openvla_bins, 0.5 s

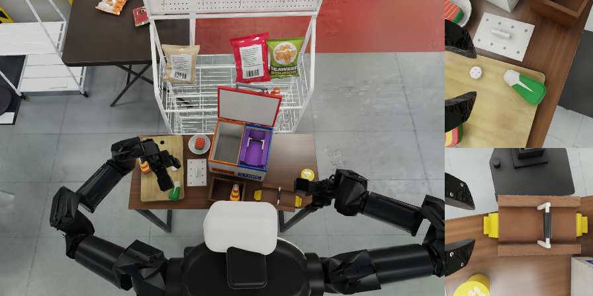R 350 221 1290, -16 34 93, 16 -92 37, 47. L -217 93 1310, 11 31 94, -93 37 -1, 55. Camera 1347, -1 -38 -93

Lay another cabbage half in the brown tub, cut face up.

128 128 128 128 128 128 129 88 117 133 121 115 114 150
